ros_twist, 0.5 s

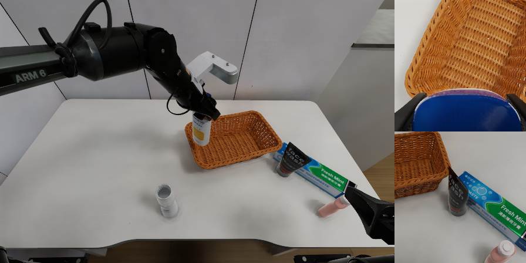R 105 -317 269, 83 2 -55, 2 -100 -1, 100. L 343 -27 241, 32 -40 -86, -77 -63 0, 55. Camera 0 -4 552, 65 -2 -76, -1 -100 1

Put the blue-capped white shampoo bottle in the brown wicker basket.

right_twist: {linear: {x: 0.000, y: 0.000, z: 0.000}, angular: {x: 0.00, y: 0.00, z: 0.00}}
right_gripper: {position: 0.100}
left_twist: {linear: {x: 0.052, y: -0.129, z: -0.016}, angular: {x: 0.00, y: 0.00, z: 0.06}}
left_gripper: {position: 0.015}
